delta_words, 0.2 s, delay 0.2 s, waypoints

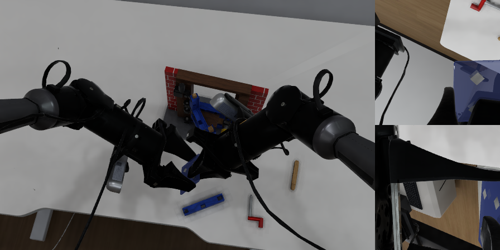R 17 691 209, -62 76 -17, 77 56 -31, 4. L -1 698 213, 77 56 -31, 3 45 89, 66. Camera 886, 0 92 40, 100 0 0

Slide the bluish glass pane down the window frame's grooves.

R tipaway 0 close 4 L right 0 tipaway 0 open 11
